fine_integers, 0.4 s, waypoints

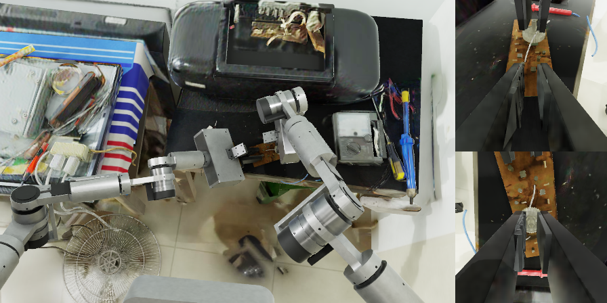R 512 -136 43, 0 0 -100, 98 19 0, 11. L 488 -65 21, 31 -74 -60, -92 -39 0, 13. Camera 131 -26 1155, 30 3 -95, 9 -100 0
51245,-13595,4265,-19944,-24246,-35,1133,48776,-6543,2110,20319,-13509,10135,1295

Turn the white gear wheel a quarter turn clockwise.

51212,-13646,4099,-27651,-14796,-64,718,48774,-6544,2131,20318,-13508,10135,1222
